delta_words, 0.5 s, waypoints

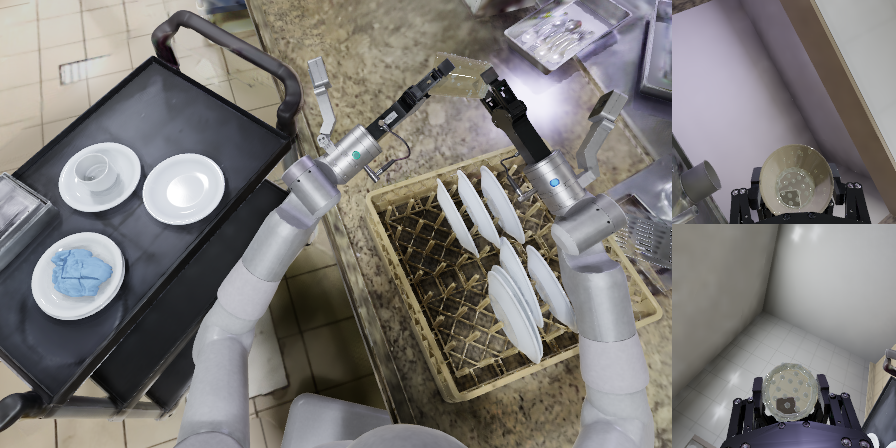R 225 504 458, -57 -35 74, 11 86 49, 50. L 156 503 474, 76 -39 52, -11 -87 -49, 60. Camera 1026, 0 91 42, 100 0 0

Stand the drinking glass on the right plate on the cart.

R right 0 tipaway 0 open 20 L right 0 tipaway 0 close 41
